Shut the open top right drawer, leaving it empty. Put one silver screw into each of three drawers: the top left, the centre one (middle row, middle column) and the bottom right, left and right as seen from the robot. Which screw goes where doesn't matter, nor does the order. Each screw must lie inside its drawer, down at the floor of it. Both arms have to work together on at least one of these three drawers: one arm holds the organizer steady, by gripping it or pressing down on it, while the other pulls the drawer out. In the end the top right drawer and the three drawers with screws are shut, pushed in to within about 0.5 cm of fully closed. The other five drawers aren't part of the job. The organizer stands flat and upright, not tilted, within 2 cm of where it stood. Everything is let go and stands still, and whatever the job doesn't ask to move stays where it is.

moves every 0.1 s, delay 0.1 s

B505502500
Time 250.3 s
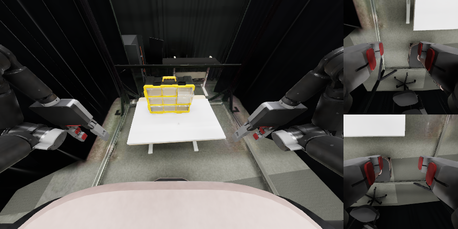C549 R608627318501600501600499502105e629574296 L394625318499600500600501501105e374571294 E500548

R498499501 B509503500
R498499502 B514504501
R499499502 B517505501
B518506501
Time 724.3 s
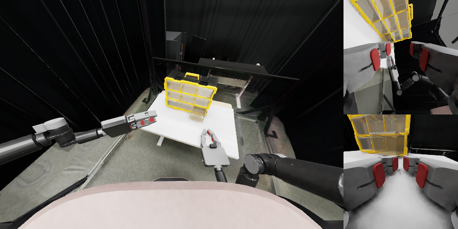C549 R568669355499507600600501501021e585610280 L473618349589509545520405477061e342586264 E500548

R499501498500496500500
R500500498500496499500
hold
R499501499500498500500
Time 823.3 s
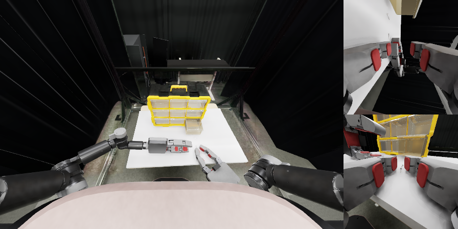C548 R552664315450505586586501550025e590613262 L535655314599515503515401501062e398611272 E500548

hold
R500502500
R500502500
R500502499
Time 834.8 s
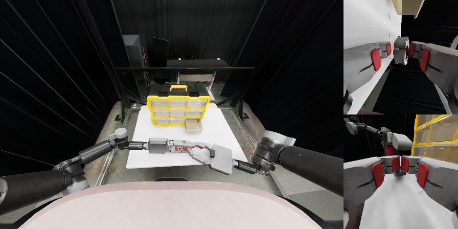C548 R533657313406504535535501594009e597600278 L535656314599514503514401501062e399611272 E500548

R497500501
R497500501
R498500500
R498500500
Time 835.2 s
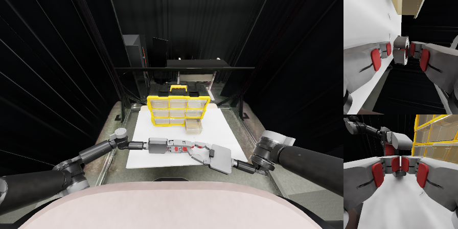C548 R532657314406504535535501594009e597600278 L535656314599514503514401501062e399611272 E500548

R497500500
R498500501
hold
hold
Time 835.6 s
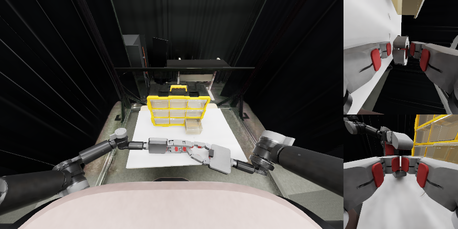C548 R531657314407504535535501594009e596600278 L535656314599514503514401501062e399611272 E500548

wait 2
R498500500
R497500501
R497500501
R497500501
R497501501
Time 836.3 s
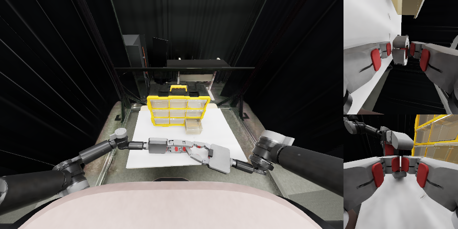C548 R530657314407504535535501594009e596600278 L535656314599514503514401501062e399611272 E500548

R497501501
R498500501
R498500500
R498500501
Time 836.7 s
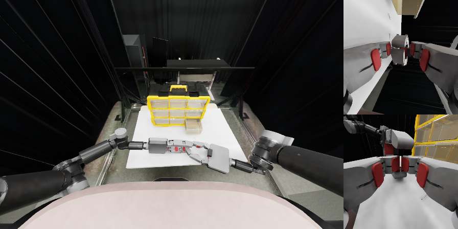C548 R529657315407504535535501594009e595600278 L535656314599514503514401501062e399611272 E500548

R497500501
R497501501
hold
R499500500
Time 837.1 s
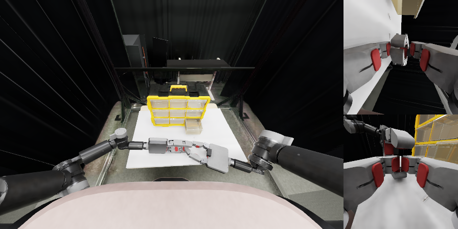C548 R528658315407505535535501594009e595600278 L535656314599514503514401501062e399611272 E500548

R498500500
R497500501
R497500501
hold
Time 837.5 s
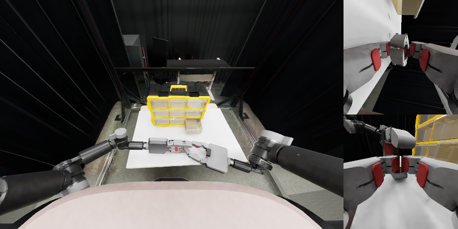C548 R527658315406504535535501594009e594599278 L535656314599514503514401501062e399611272 E500548

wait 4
R499500500
R498500501
hold
R499500501
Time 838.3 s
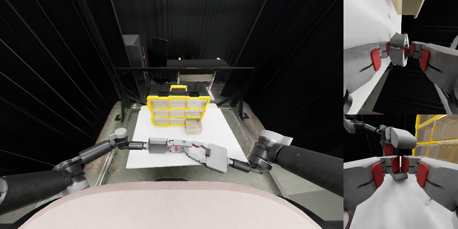C548 R526658315406504535535501594009e594599279 L535656314599514503514401501062e399611272 E500548

R498500501
hold
R500501500
R500502500
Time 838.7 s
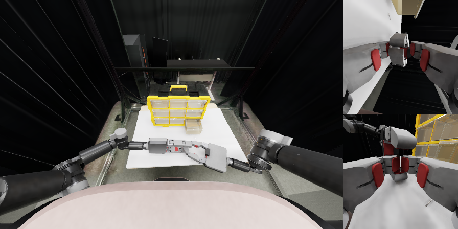C548 R526658316406504535535501594009e594599279 L535656314599515503515401501062e399611272 E500548

hold
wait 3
R501500499
R502500499
hold
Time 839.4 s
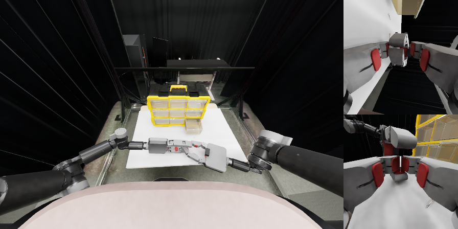C548 R526658316406504535535501594009e594599278 L535656314599515503515401501062e399611272 E500548

R501500500
R502500499
hold
R500501500
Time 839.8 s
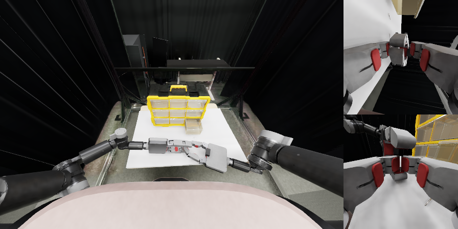C548 R526658316407504535535501594009e594600278 L535656314599515503515401501062e399611272 E500548

hold
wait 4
R501500500
R502500499
hold
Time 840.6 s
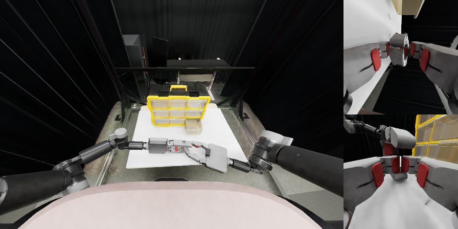C548 R527658315406504535535501594009e594600278 L535656314599515503515401501062e399611272 E500548

R501499499
R502499499
hold
hold
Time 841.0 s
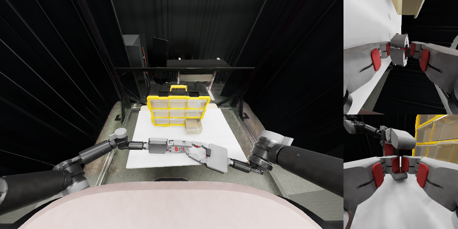C548 R527658315406504535535501594009e595600278 L535656314599515503515401501062e399611272 E500548

hold
hold
hold
R500501500
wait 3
R500501500500500501516
R500501500500500501516
R501501500500500500506
hold
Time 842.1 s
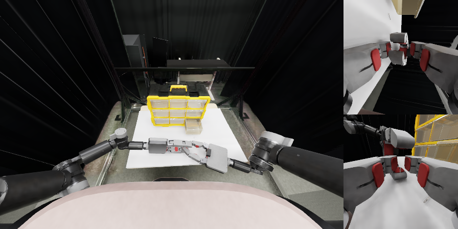C548 R528658315407503535536501593024e595600278 L535656314599515503515401501062e399611272 E500548

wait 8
R499499500
R499497500
R500497500
R500497500
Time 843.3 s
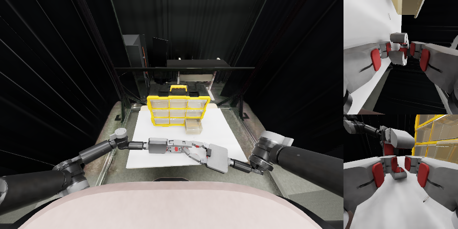C548 R528658315407504535535501594024e595600278 L535656314599515503515401501062e399611272 E500548

R505498498500500500508
R509500497500500500508
R507501498
R506500498500500500506
